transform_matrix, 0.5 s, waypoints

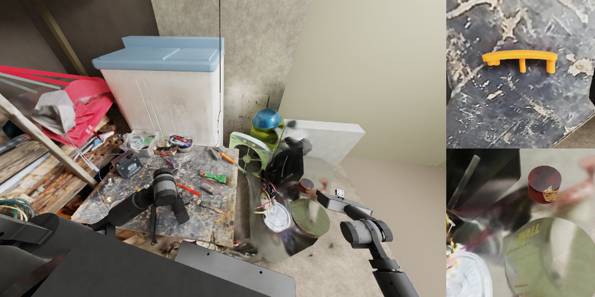R 628 -392 73, 75 1 -66, -3 -100 -4, 86. L 359 278 55, 0 0 -100, -67 -75 0, 71. Base. Head 16 44. Camera 147 21 745, 69 19 -70, 27 -96 0
right matrix: 0.663 -0.029 0.748 0.628 -0.049 -0.999 0.005 -0.392 0.747 -0.040 -0.663 0.073; gripper: 0.086
left matrix: 0.746 -0.665 0.001 0.359 -0.665 -0.746 -0.003 0.278 0.003 0.001 -1.000 0.055; gripper: 0.071
base: 0.000 0.000 0.000
head: 0.277 0.765

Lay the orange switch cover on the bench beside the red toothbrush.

left matrix: 0.751 -0.661 0.009 0.359 -0.661 -0.751 0.000 0.279 0.007 -0.006 -1.000 0.017; gripper: 0.070
